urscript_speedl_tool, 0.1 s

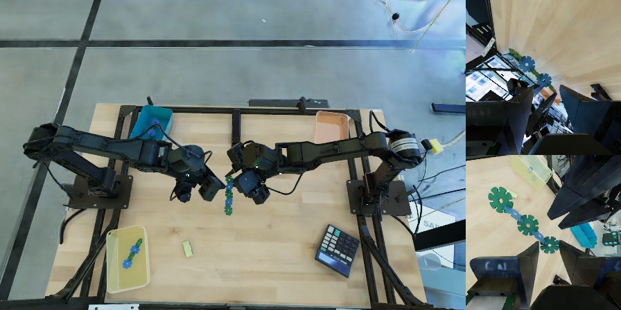R -1 842 305, -71 71 2, -49 -51 71, 32. L -43 818 288, 70 71 -2, -48 50 72, 43. Camera 1027, 0 91 42, 100 0 0

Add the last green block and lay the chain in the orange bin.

speedl(in_tool([0.000, 0.000, 0.000, 0.00, 0.00, 0.00]), a=5) # right
rq_move(171) # right
speedl(in_tool([-0.002, -0.003, -0.033, 0.00, 0.00, 0.00]), a=5) # left
rq_move(120) # left
